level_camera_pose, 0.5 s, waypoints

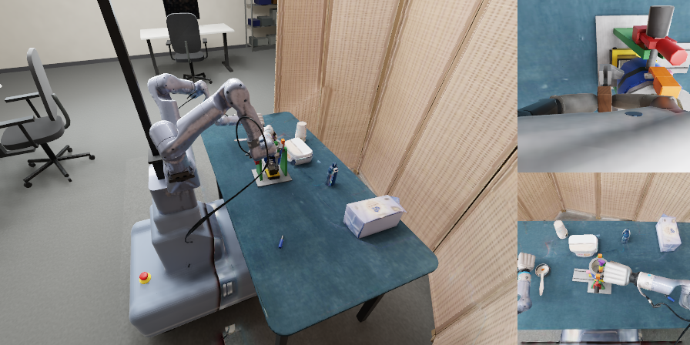R 38 653 934, 14 99 6, -25 -2 97, 12, tips -6 111 103, -24 127 132, -28 82 82, -48 88 81, -64 89 70. L -26 838 1437, -15 86 48, 95 0 30, 35, tips -16 105 110, -2 134 136, 8 89 66, 27 85 67, 45 85 61. Camera 873, -1 65 76, 100 1 0
R510663483514599506475498597012t500500500i500500500m500500500r500500500l500500500 L493709609485586548595500530035t500500500i500500500m500500500r500500500l500500500

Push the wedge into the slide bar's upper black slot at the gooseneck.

R510663484514599507474497597000 L493709609485586548595500530033
